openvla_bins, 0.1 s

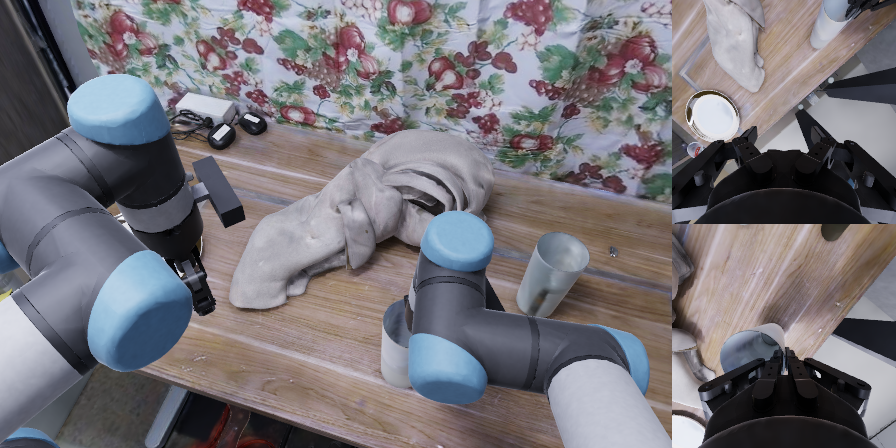R 129 195 781, -2 62 78, 28 76 -59, 4. L -188 77 672, 2 62 78, 50 67 -55, 85. Camera 873, 0 -65 -76

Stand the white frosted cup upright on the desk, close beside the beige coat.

128 128 128 128 128 128 124 128 128 128 128 128 128 255
